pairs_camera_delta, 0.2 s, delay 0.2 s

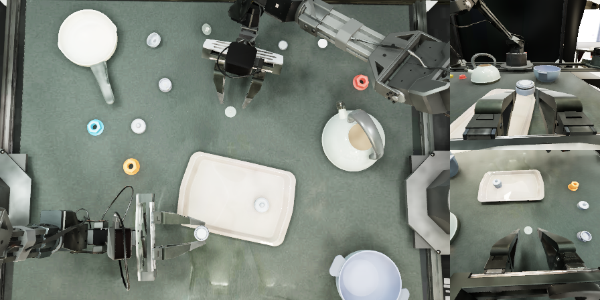R 18 -98 836, -19 83 52, -97 -23 1, 37. L -46 147 748, 100 -1 -5, 0 99 -11, 24. Camera 856, 3 -11 -99

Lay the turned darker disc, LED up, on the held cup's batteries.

R: position x=-3 y=+5 z=-13 rotation rx=+18.3 ry=+2.2 rz=-5.0 grip=-9 | L: position x=+0 y=+0 z=+0 rotation rx=+0.0 ry=+0.0 rz=-0.2 grip=-9
